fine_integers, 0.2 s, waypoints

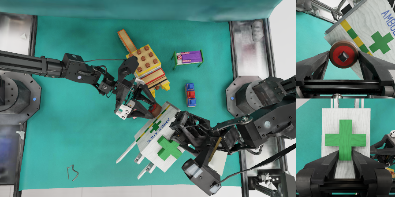R -158 -118 284, -10 48 -87, 59 73 34, 22. L -64 -54 192, -48 -86 -18, -74 28 62, 51. Camera -145 -12 826, 18 -5 -98, 0 -100 5
-15832,-11791,28411,-8430,-26949,-6517,2185,-6365,-5440,19194,13430,-11370,2811,5091

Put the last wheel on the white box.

-15623,-11678,28493,-8481,-26946,-6582,0,-7026,-5751,18998,13355,-11434,2775,987
